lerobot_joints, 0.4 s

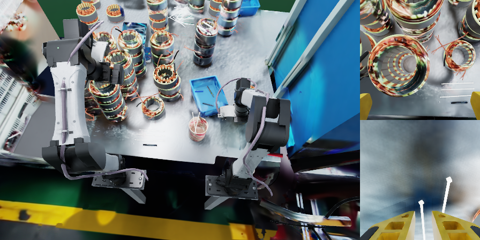R joints -3 101 55 -35 13 -95, 323 -284 27, 16 -23 -96, 99 3 15, 14. L joints 12 77 97 -83 6 10, 278 273 318, 47 1 -88, 1 -100 -1, 94. Camera -177 -14 878, 48 2 -88, 8 -100 2
{"right_j1.pos": -3.2, "right_j2.pos": 100.5, "right_j3.pos": 55.2, "right_j4.pos": -34.7, "right_j5.pos": 13.0, "right_j6.pos": -94.8, "right_grip.pos": 15, "left_j1.pos": 11.8, "left_j2.pos": 77.0, "left_j3.pos": 96.9, "left_j4.pos": -82.6, "left_j5.pos": 5.6, "left_j6.pos": 10.5, "left_grip.pos": 100}

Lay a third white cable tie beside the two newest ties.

{"right_j1.pos": -4.2, "right_j2.pos": 93.7, "right_j3.pos": 55.3, "right_j4.pos": -38.1, "right_j5.pos": 7.6, "right_j6.pos": -90.1, "right_grip.pos": 15, "left_j1.pos": 11.8, "left_j2.pos": 77.0, "left_j3.pos": 96.9, "left_j4.pos": -82.6, "left_j5.pos": 5.6, "left_j6.pos": 10.5, "left_grip.pos": 100}
